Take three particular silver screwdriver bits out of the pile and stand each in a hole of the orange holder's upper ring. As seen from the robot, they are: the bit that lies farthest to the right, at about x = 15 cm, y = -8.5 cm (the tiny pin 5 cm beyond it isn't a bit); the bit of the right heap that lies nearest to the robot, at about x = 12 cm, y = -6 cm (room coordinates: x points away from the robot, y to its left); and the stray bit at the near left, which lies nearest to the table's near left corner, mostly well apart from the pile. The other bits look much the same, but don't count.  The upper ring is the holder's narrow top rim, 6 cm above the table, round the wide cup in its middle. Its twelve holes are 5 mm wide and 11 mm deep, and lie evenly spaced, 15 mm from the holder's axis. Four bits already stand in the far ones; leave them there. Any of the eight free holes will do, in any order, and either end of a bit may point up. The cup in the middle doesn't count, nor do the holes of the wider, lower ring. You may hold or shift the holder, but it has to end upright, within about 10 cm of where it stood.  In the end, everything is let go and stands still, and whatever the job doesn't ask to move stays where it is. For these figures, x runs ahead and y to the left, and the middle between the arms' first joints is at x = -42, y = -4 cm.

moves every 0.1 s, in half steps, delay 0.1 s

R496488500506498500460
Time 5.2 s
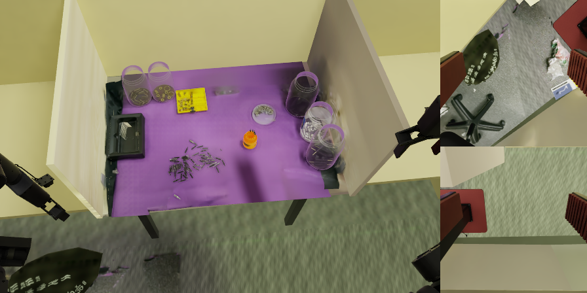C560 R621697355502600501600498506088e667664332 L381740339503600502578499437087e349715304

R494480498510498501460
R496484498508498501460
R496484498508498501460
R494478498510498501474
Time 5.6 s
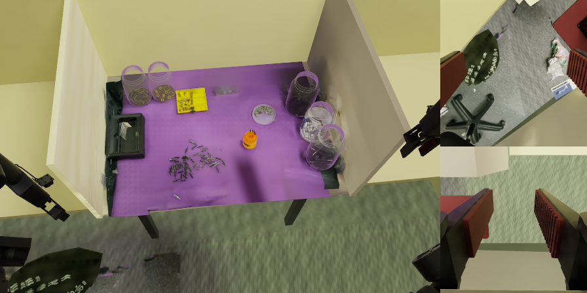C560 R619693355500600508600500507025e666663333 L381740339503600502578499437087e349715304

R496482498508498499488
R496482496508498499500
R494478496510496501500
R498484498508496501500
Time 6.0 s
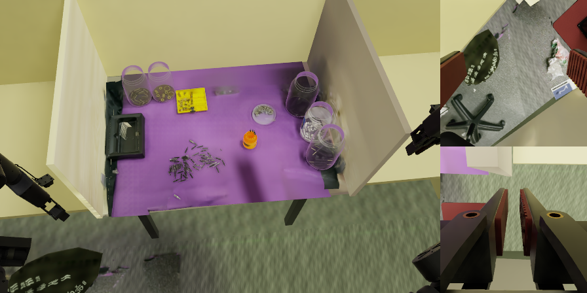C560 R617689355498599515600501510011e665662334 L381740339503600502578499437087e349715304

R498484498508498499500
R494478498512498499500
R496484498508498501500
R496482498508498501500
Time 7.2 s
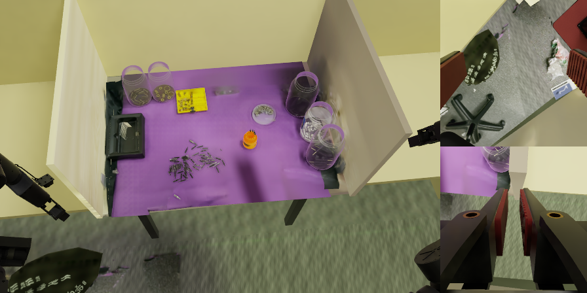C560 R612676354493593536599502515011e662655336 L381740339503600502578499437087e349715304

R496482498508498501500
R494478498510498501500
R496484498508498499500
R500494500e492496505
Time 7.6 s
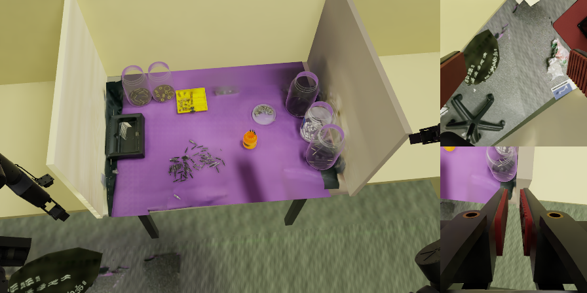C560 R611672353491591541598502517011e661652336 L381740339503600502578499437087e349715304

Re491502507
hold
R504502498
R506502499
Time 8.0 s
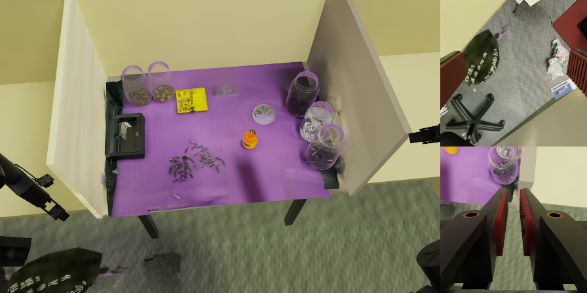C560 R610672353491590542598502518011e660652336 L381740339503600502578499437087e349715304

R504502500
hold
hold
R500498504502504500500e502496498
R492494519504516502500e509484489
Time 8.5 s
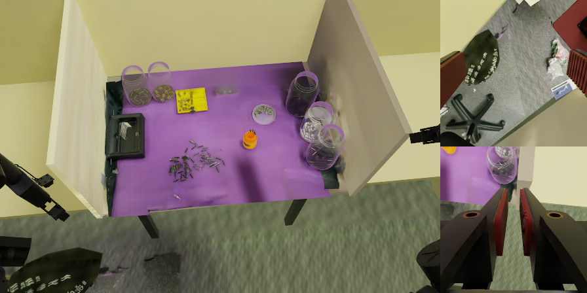C560 R611672353492590542599501516011e661650335 L381740339503600502578499437087e349715304

R484490545510528503500e514464479
R480484571518538499500e514444473
R474480594524542498500e504424470
R464480617533540495500e486410475
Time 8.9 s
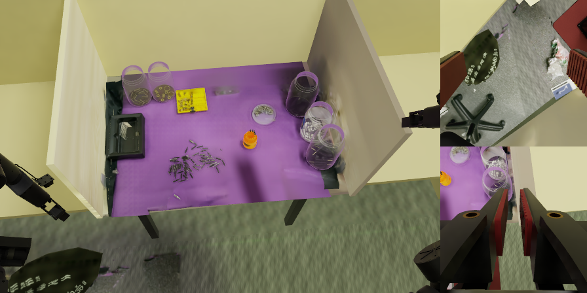C560 R605668368502584554599504490011e661640332 L381740339503600502578499437087e349715304

R449480634539532491500e465402483
R430490641541520485500e438402497
R402506640542506483500e412412515
R373532628538490483500e393430527
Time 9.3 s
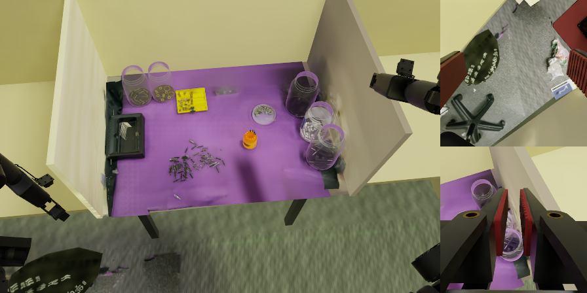C560 R590666397517564575596505474011e651623331 L381740339503600502578499437087e349715304

R349562604530476482500e382452538
R335590573521468484500e378476544
R336610543513464487500e384496545
R356616514505466490500e400510540
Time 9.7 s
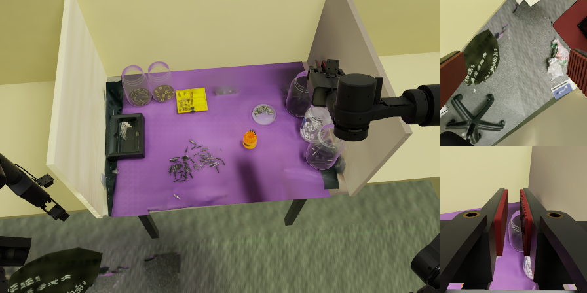C560 R556681415505548588600500494011e630616338 L381740339503600502578499437087e349715304

R392600497499472494500e425516530
R434566493498482496500e456512516
R476526496500494498500e481506506
R496506500
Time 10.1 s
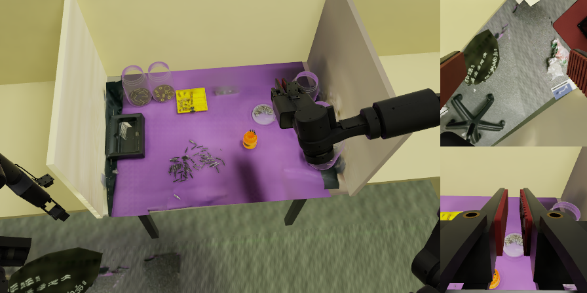C560 R541695414495548588600497508011e618617342 L381740339503600502578499437087e349715304

hold
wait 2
R496504502e494500501
R485512509504496496500e477504506
R468526517512492495500e453510512
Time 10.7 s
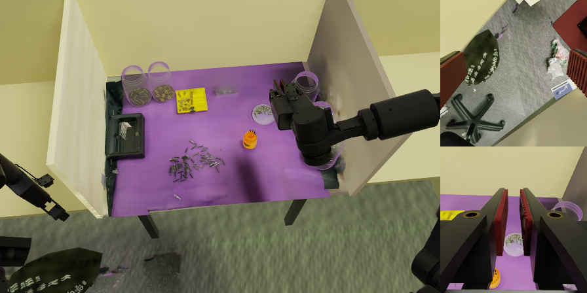C560 R539696414494546588599496509011e614618343 L381740339503600502578499437087e349715304

R448544520517488493500e428518516
R425562512517482491500e408528518
R404582498517474491500e396542519
R384604476515464493500e386558517
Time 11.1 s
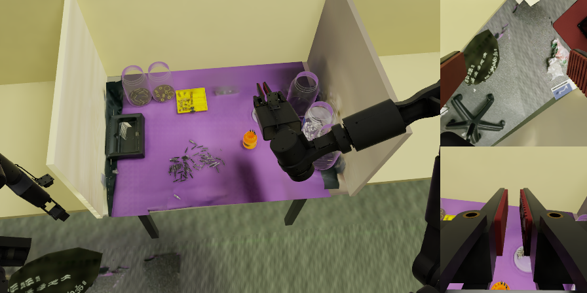C560 R524707417484535592597491521011e598624346 L381740339503600502578499437087e349715304

R366626445510458495500e383572512
R359644412506454495500e379586504
R359658380500448498500e386596497
R370664351492446499500e399598488
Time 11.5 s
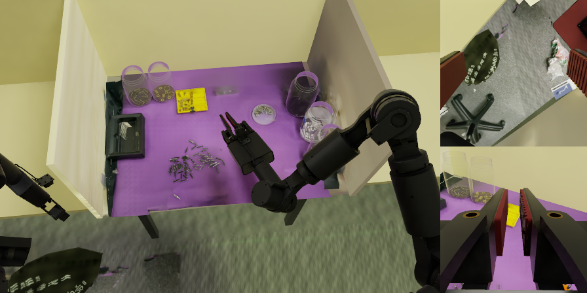C560 R495735401454530584586490551011e575640347 L381740339503600502578499437087e349715304

R388656332488450499500e411596481
R408640328486454501500e424592476
R433618340484460501500e442578475
R456586372486470501500e460556479
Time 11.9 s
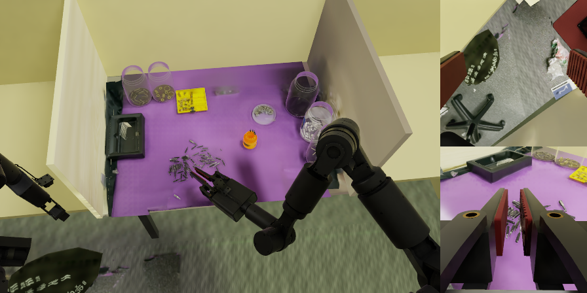C560 R475764367429537560564498577011e559657344 L381740339503600502578499437087e349715304

R477550420492484499500e475536486
R493520469498494500500e491514493
R499504494
hold
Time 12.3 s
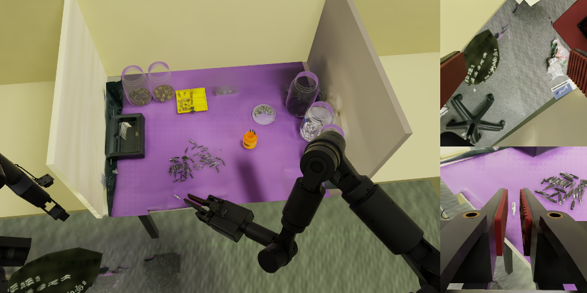C560 R471770357425539553558501581011e555663341 L381740339503600502578499437087e349715304

hold
hold
R489514507e496508498
R462542523e491532493
R445562534e487550489
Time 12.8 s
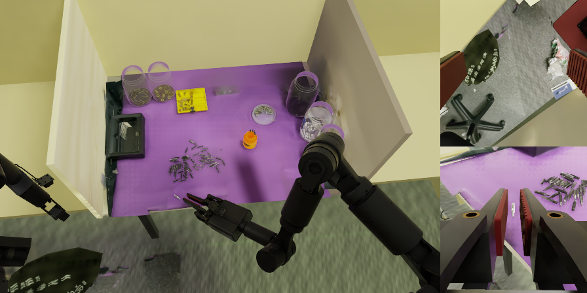C560 R468773359425539554559501581011e554666341 L381740339503600502578499437087e349715304

R455552528e489542489
R481524512e496520496
R496504504
hold
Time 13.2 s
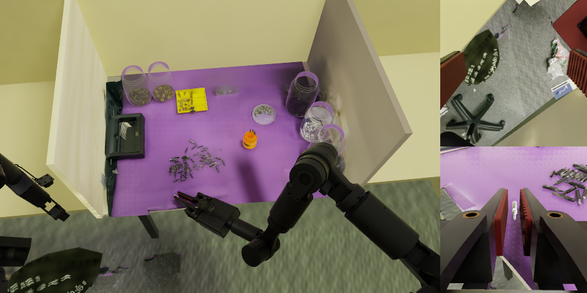C560 R462780363425538554559501581011e553672339 L381740339503600502578499437087e349715304

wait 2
R498504502e500502500
R495512508e500508498
R495514508e500510498
R498508504e500504500
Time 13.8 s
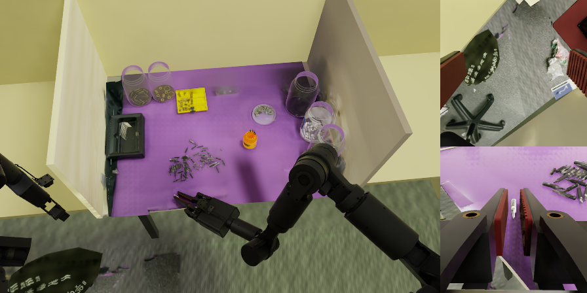C560 R461781364425538554558501581011e553673339 L381740339503600502578499437087e349715304

hold
hold
hold
hold
R500502500500500498495
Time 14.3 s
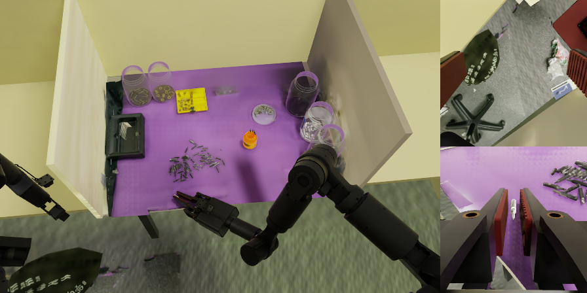C560 R461781364425538554558501581011e553673339 L381740339503600502578499437087e349715304

R500502500500500500495
R500502498498500500495
hold
hold
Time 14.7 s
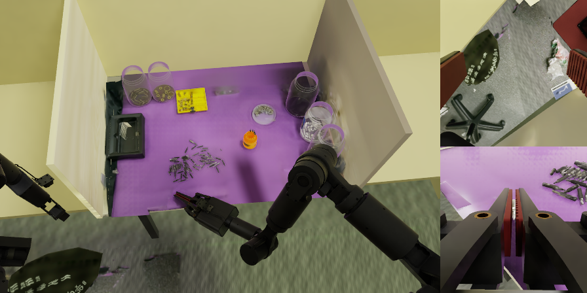C560 R461781364425538554558500581003e553673339 L381740339503600502578499437087e349715304

hold
R502492500
R502482498
R500474500513494491500
R500470500526486482500
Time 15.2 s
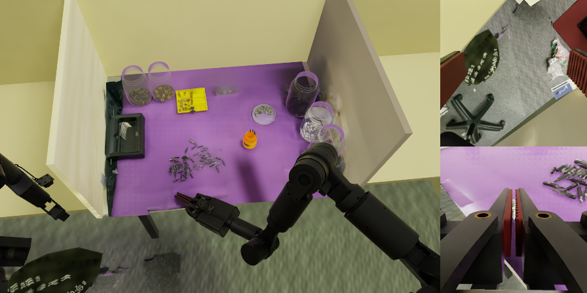C560 R462779364425539554557496582003e551669338 L381740339503600502578499437087e349715304

R498468500530484480500
R498468500530486480500
R498468500530486480500e496468496
R498468500528484480500e508472505
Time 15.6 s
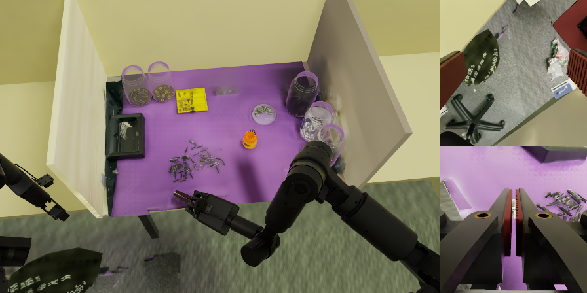C560 R462773363425539554544468584003e546662334 L381740339503600502578499437087e349715304

R500480502526486480500
R500490502530484478500
R498496500519490490500e502502502
Re515510515
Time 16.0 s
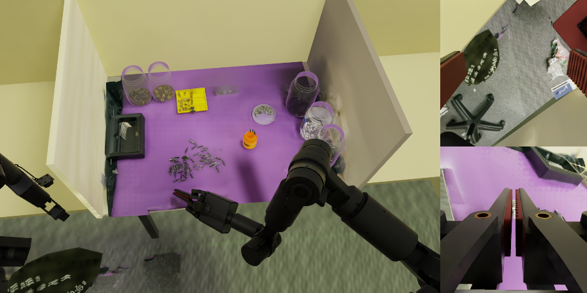C560 R462771363425539553530448580003e545658333 L381740339503600502578499437087e349715304

hold
hold
hold
R496498500e500494500
R490498495500494498500e504490502
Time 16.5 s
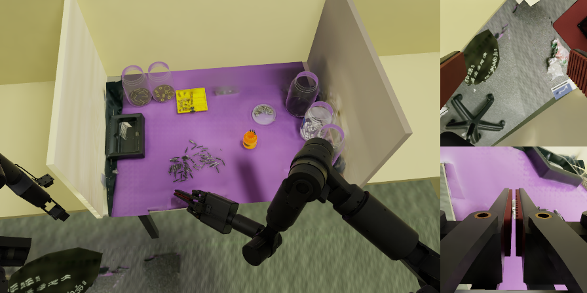C560 R462772363425539554530448580003e547659335 L381740339503600502578499437087e349715304

R481496490502486494500e508484505
R473494490505480492500e509480507
R467492485505476490500e513476509
R467492481507472489500e517472509
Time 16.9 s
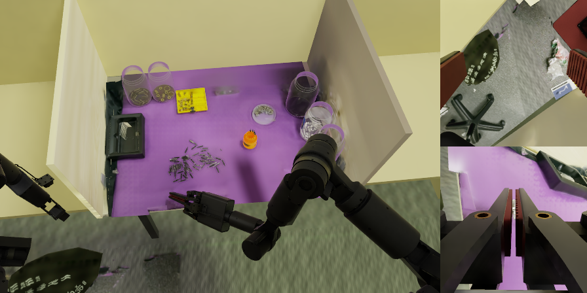C560 R457771360421542545518446582003e548656335 L381740339503600502578499437087e349715304

R469492481509466487500e519468510
R476494480513462483500e521464510
R487496483518460479500e525460510
R501500486520458476500e529456510
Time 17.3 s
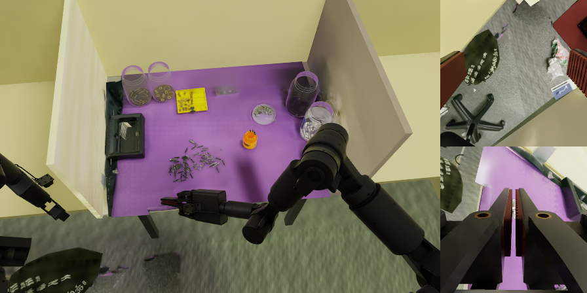C560 R452770354417550524485438577003e553648338 L381740339503600502578499437087e349715304

R517504493522456472500e531454509
R534508505525456468500e533454509
R552510520529456466500e536454507
R569512536531458464500e536456505
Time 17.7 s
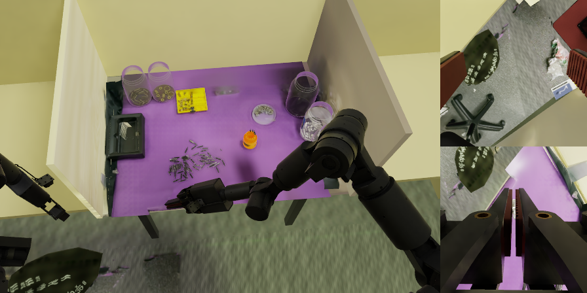C560 R459773354425566508448433553003e560639339 L381740339503600502578499437087e349715304

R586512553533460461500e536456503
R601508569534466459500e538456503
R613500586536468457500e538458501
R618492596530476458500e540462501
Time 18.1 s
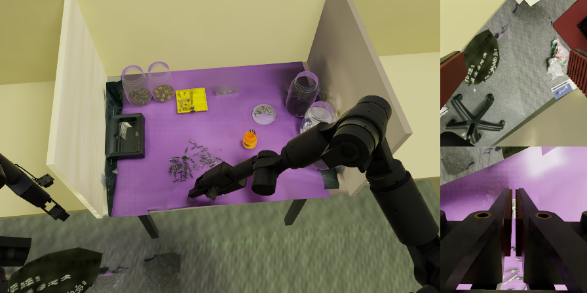C560 R480775367446584509418446518003e567630340 L381740339503600502578499437087e349715304

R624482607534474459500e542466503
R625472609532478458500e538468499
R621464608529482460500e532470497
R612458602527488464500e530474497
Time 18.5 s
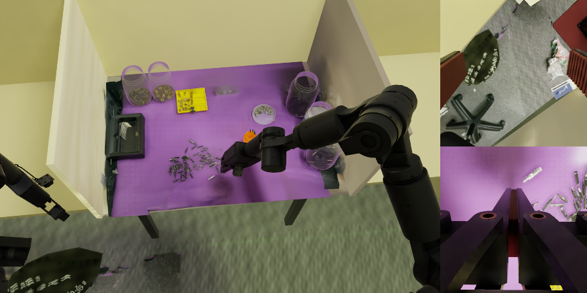C560 R504772387469593520405469495000e574624340 L381740339503600502578499437087e349715304

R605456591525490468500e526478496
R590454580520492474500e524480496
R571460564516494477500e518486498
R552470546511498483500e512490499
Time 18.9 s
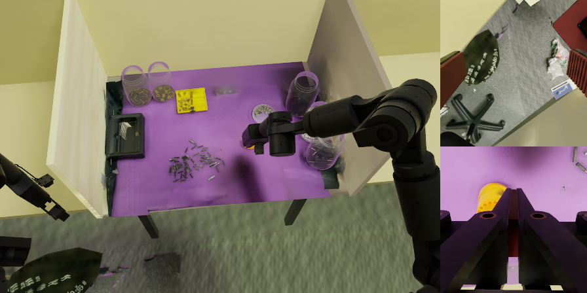C560 R526762407490593536401495484000e579620339 L381740339503600502578499437087e349715304

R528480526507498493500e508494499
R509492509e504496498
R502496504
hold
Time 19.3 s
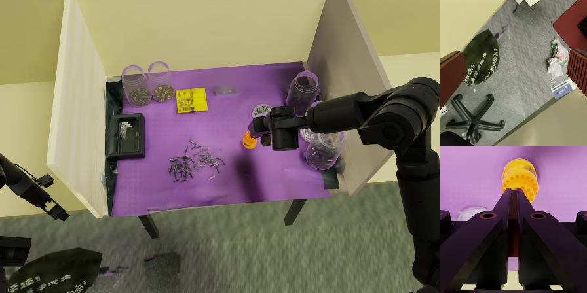C560 R530760410493592539401499483000e581618339 L381740339503600502578499437087e349715304

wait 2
R500500500500500500512
R500500500500500500512
R500500500500500500511
hold
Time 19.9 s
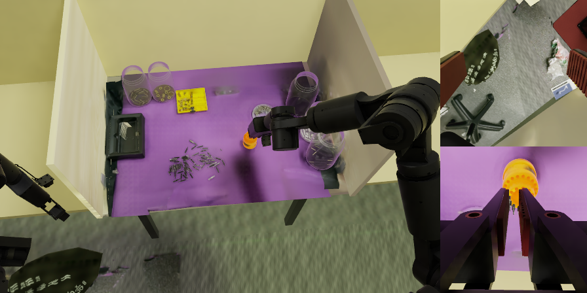C560 R530760410493592538401499483011e581618339 L381740339503600502578499437087e349715304

hold
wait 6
R500500500498504500500e496502500
R500504498496514504500e494504501
R500506496491524507500e492508501
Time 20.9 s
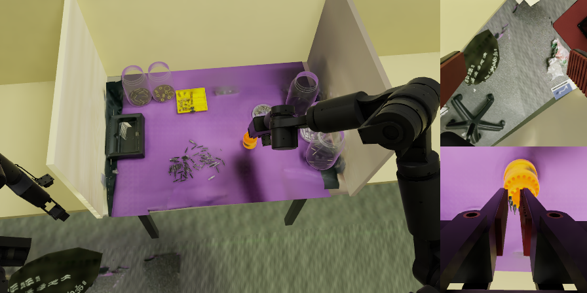C560 R530759410493592538401498487011e580619339 L381740339503600502578499437087e349715304

R497510492485532509500e488512503
R487512485481538512500e486514503
R476510476479540516500e484514503
R465508467476542518500e484516503
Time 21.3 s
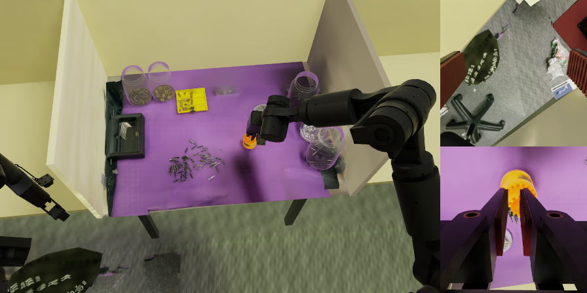C560 R527761407493596527402489515011e578621340 L381740339503600502578499437087e349715304

R453506464474538520500e484516505
R445504463474534520500e486516505
R445498465478530518500e488514503
R452496470483520515500e490510501
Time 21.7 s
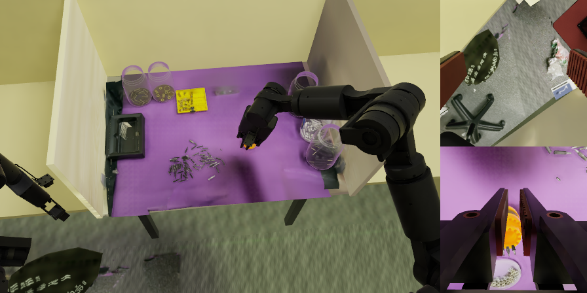C560 R517762400484598512411481541011e576624340 L381740339503600502578499437087e349715304

R469496481489510509500e494508501
R487498493496504504500e498504502
R496500498
hold
